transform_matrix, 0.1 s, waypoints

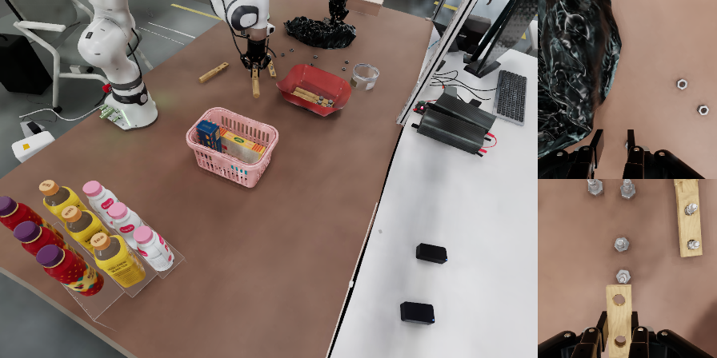R 312 -98 73, -2 -1 -100, 86 51 -2, 26. L 510 385 161, 0 0 -100, 80 -60 0, 29. Camera 847 -1137 852, -22 55 -80, 89 45 6
right matrix: -0.505 0.863 -0.017 0.312 0.863 0.505 -0.007 -0.098 0.002 -0.018 -1.000 0.073; gripper: 0.026
left matrix: 0.598 0.802 0.005 0.510 0.802 -0.598 0.004 0.385 0.006 0.002 -1.000 0.161; gripper: 0.029

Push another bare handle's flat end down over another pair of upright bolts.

right matrix: -0.519 0.855 -0.005 0.315 0.855 0.519 0.002 -0.098 0.004 -0.003 -1.000 0.077; gripper: 0.000
left matrix: 0.596 0.803 0.002 0.510 0.803 -0.596 0.000 0.384 0.001 0.001 -1.000 0.161; gripper: 0.030
